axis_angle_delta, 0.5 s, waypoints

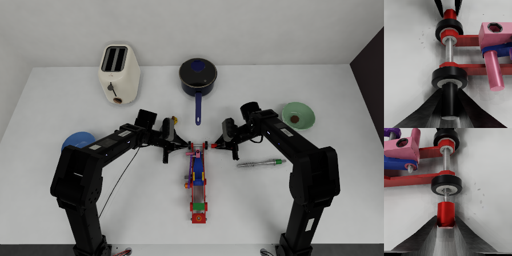R 369 -94 18, -9 72 -69, 99 -2 -15, 17. L 370 37 20, 0 -84 -55, -100 0 0, 14. Camera 56 -1 805, 44 1 -90, 0 -100 -1

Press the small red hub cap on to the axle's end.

right position: 0.1 0.4 0.2; rotation: 0.68 -0.60 0.43 1.1; gripper: 0.0
left position: 0.0 0.1 -0.2; rotation: 0.88 0.26 0.39 0.7; gripper: 0.0
